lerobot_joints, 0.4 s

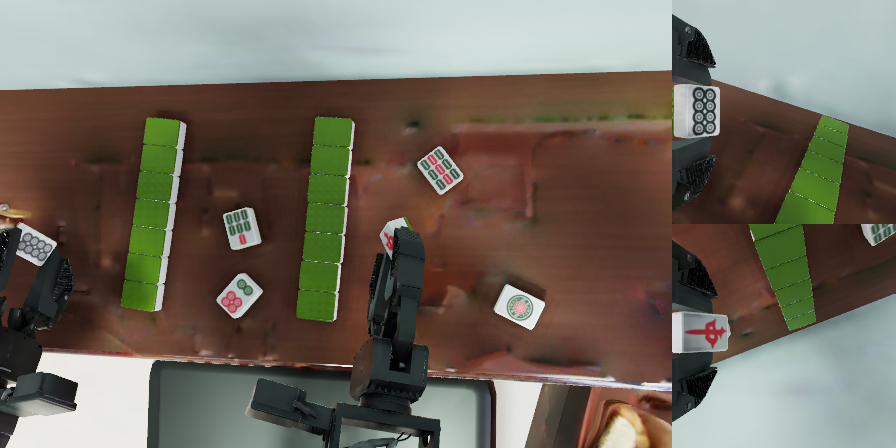R joints 16 -38 56 -124 26 58 -33, 305 -161 77, 90 -2 -45, 41 -37 84, 34. L joints 37 50 -27 -123 -29 37 24, 302 278 74, 89 1 -46, -44 -29 -85, 45. Camera 302 -212 715, 4 18 -98, 1 -98 -18
{"right_j1.pos": 15.6, "right_j2.pos": -38.3, "right_j3.pos": 55.9, "right_j4.pos": -124.4, "right_j5.pos": 26.1, "right_j6.pos": 58.4, "right_j7.pos": -32.5, "right_grip.pos": 41, "left_j1.pos": 37.2, "left_j2.pos": 49.6, "left_j3.pos": -27.3, "left_j4.pos": -123.3, "left_j5.pos": -29.4, "left_j6.pos": 36.7, "left_j7.pos": 23.5, "left_grip.pos": 55}

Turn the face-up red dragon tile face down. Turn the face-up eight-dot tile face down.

{"right_j1.pos": -17.0, "right_j2.pos": -38.1, "right_j3.pos": 105.1, "right_j4.pos": -108.1, "right_j5.pos": 79.3, "right_j6.pos": 89.6, "right_j7.pos": 19.1, "right_grip.pos": 28, "left_j1.pos": 21.8, "left_j2.pos": 55.9, "left_j3.pos": -53.8, "left_j4.pos": -115.9, "left_j5.pos": -77.5, "left_j6.pos": 57.6, "left_j7.pos": -4.6, "left_grip.pos": 42}
